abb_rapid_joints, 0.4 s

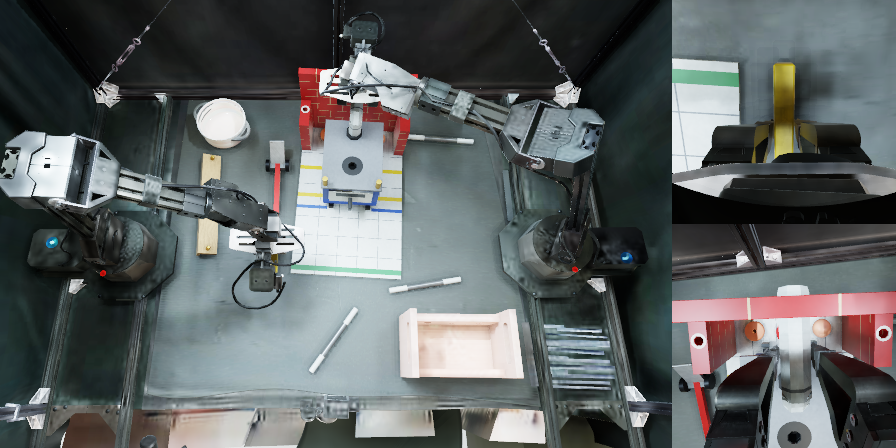R joints -27 24 -22 -23 78 72, 295 -40 182, 43 -2 -90, -8 -100 -1, 26. L joints 1 7 34 0 49 90, 14 144 16, 0 0 -100, 0 100 0, 16. Camera -256 16 965, 33 -1 -95, -1 -100 1
T_ROB_R: MoveAbsJ [-26.6,23.9,-21.9,-23.0,77.7,72.1], vmax, fine, tool0;
T_ROB_R: g_MoveTo 25.8;
T_ROB_L: MoveAbsJ [1.2,7.1,34.0,0.3,48.8,90.1], vmax, fine, tool0;
T_ROB_L: g_MoveTo 16.0;

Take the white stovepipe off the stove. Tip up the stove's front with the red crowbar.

T_ROB_R: MoveAbsJ [-28.5,25.4,-28.1,-16.5,83.0,67.4], vmax, fine, tool0;
T_ROB_R: g_MoveTo 0.0;
T_ROB_L: g_MoveTo 0.0;
